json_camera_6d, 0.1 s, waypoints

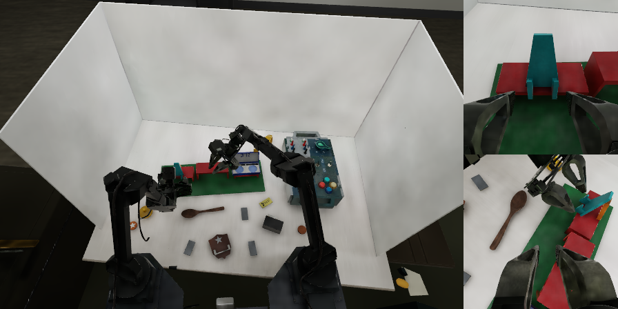R -79 62 1080, -61 69 40, -54 -73 42, 21. L -241 109 1132, -3 -35 93, 100 -3 2, 62. Camera 1059, 1 -57 -82
{"right": {"position": [-0.079, 0.062, 1.080], "rotation": [-0.577, -0.041, -0.816, -0.544, -0.726, 0.421], "gripper": 0.021}, "left": {"position": [-0.241, 0.109, 1.132], "rotation": [-0.020, -0.935, -0.354, 0.999, -0.031, 0.025], "gripper": 0.062}}

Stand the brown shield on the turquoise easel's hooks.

{"right": {"position": [-0.089, 0.108, 1.059], "rotation": [-0.686, -0.007, -0.727, -0.541, -0.663, 0.517], "gripper": 0.020}, "left": {"position": [-0.236, 0.119, 1.094], "rotation": [-0.017, -0.932, -0.362, 0.999, -0.026, 0.021], "gripper": 0.062}}
